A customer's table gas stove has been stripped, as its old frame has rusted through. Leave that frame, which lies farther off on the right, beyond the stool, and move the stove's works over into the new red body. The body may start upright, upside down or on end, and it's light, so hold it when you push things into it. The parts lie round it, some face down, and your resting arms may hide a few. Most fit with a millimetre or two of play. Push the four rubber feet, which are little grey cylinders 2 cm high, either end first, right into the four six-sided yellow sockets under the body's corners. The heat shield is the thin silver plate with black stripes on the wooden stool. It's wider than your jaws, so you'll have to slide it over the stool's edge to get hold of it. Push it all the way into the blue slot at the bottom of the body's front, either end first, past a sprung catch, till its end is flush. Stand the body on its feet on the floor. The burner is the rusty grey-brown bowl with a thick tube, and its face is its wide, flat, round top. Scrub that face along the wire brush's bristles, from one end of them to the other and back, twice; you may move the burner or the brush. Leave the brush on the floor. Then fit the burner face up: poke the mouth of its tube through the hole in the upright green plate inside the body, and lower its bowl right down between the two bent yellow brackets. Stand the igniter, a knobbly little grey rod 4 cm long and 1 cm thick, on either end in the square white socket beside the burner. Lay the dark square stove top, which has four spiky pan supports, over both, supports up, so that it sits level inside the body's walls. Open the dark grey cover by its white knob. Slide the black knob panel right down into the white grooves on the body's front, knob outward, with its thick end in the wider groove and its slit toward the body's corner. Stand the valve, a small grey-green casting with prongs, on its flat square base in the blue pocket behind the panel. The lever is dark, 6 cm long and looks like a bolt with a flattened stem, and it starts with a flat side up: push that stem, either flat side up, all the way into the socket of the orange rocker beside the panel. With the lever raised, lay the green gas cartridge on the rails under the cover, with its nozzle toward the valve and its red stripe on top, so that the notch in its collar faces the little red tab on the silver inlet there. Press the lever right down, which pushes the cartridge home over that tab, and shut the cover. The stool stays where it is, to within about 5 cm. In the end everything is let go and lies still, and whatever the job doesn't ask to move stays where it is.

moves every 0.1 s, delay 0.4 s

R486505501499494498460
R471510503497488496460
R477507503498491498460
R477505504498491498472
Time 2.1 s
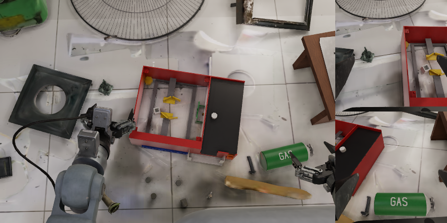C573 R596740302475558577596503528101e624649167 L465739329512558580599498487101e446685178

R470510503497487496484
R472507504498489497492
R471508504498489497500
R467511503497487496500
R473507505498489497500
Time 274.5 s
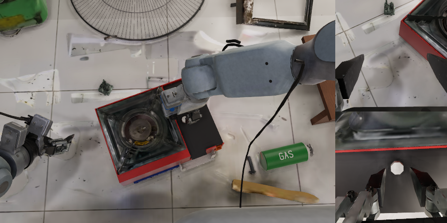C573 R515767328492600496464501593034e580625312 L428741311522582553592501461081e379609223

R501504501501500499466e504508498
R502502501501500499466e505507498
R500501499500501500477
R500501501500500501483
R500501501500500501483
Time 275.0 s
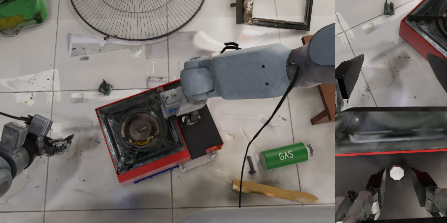C573 R515770328492600497464500593029e579628311 L428741311522582553592501461081e379609223

R500501501500500500483
hold
hold
hold
hold
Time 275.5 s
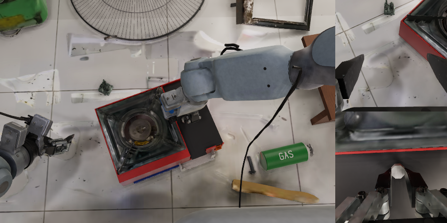C573 R515770327492600497464500593018e581629311 L428741311522582553592501461081e379609223

R501495501498501507490
R502489502495501514490
R503485502493501518490
R503485502493500518490e542506488
R505485503493500518490e539510486
R505486503493501518490
R506487504493501518490
R507487504493501518490
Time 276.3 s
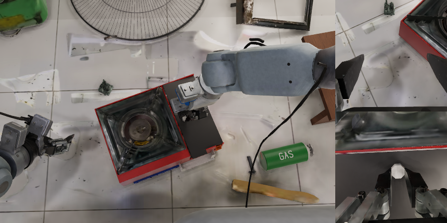C573 R515766328473596489464500593018e592629309 L428741311522582553592501461081e379609223

R508488505493501518490
R509489505493501518490
R510490506493501518490
R510490506493501518490
R511491506493501518490
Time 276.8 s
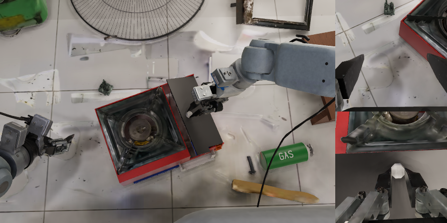C573 R518760329444580478463500593018e606635302 L428741311522582553592501461081e379609223

R511492507493501518490e488544483
R507497506496501511514e491531488
R502501505499502504513
R500500503501500500511
hold
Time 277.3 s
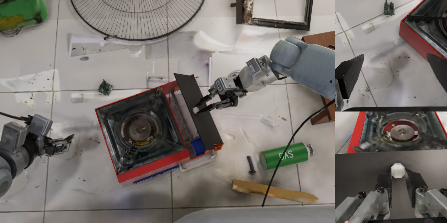C573 R523754330422555469463501593018e608647297 L428741311522582553592501461081e379609223

hold
hold
hold
R494484499504503495500
R489470496508506490500
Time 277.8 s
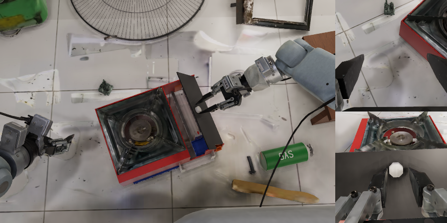C573 R524754331419549468464500593029e607652294 L428741311522582553592501461081e379609223

R484466491510504489500
R478474488510502488500e527465495
R483490484509501486500e516477497
R484493489509502486500
R485496491509501485500
R488498490509501484500
R488499490509501484500
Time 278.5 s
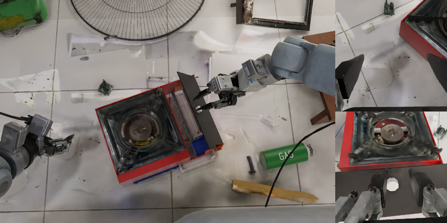C573 R521746331430570485472493596029e621635294 L428741311522582553592501461081e379609223

R488500490509501485500
R489512492507500487500e481506511
R492524493505499490500
R507518500503500492500
R524507507502500492500
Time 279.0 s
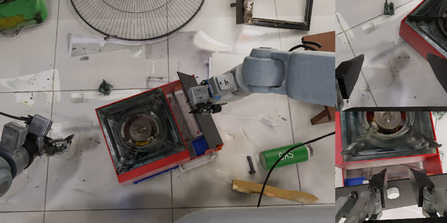C573 R516746329453588502473484595029e619628297 L428741311522582553592501461081e379609223

R533497514503500493500
R534493515503500493500
R528497511502501494500
R527499509501501495500
R531499509501500496500
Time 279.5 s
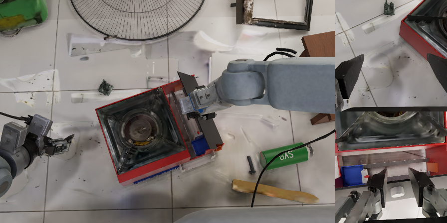C573 R518751329468594508469481593029e614628300 L428741311522582553592501461081e379609223

R532499512502501496500
R532502512e509489496
R533506512e510492494
R533507513
R530512512
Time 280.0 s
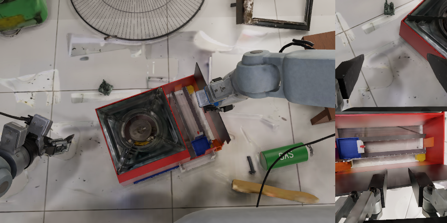C573 R532749335476596512468480593029e618622299 L428741311522582553592501461081e379609223

R527517511
R528521510
R524520507
R513500504
R507482501
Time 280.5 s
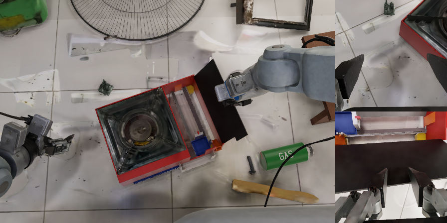C573 R545752340476596513467480592029e622620296 L428741311522582553592501461081e379609223

R501469501
R498466500e513487491
R498479500e509495493
R497492500
hold
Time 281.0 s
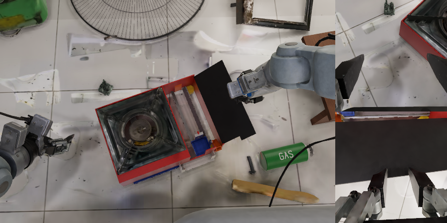C573 R553753342478597513468481593029e625620294 L428741311522582553592501461081e379609223

hold
hold
hold
L488507495498504504505
L475514491496508507505
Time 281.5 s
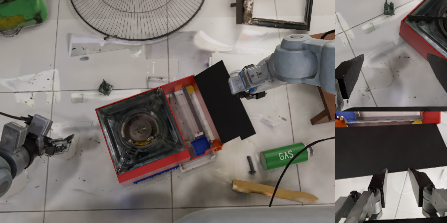C573 R552746343477597513468480593029e628616292 L428741311522582553592501461081e379609223

L477511494496506506500
L475511495496506507500
L473513492495509508500
L473514493496507507500
L473514493496507508500
L470516491495509509500
L474513493496508507500
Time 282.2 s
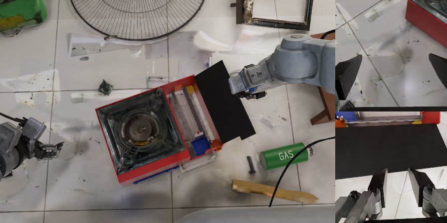C573 R552746343477597513468480593029e628616292 L419747308520587545586507449086e379609223

L472512495496507507500
L470514493495509509500
L473512495496507507500
L474512495496506507500
L470515492495508509500
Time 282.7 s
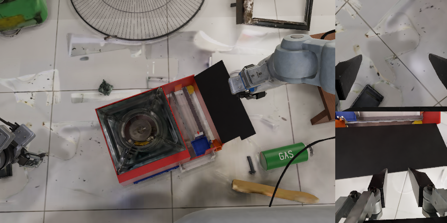C573 R552746342477597513468480593029e628616292 L405754303513593535575514436086e379615219

L475514493496507507500
L474513493496507507500
L470515491495509508500
L475514492495507507500
L474514493495507507500
